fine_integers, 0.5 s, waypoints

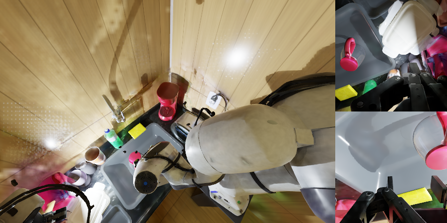R 380 -77 209, 43 -26 -87, 50 87 -1, 58. L 382 263 405, 19 -9 -98, 43 90 0, 0. Camera 150 0 921, 43 -43 -79, -71 -70 0
38036,-7704,20916,6693,25442,-1979,5824,38218,26287,40501,6415,28656,-676,0

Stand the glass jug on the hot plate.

37884,2675,13226,6418,25532,-1636,5731,38216,26281,40501,6416,28659,-676,38
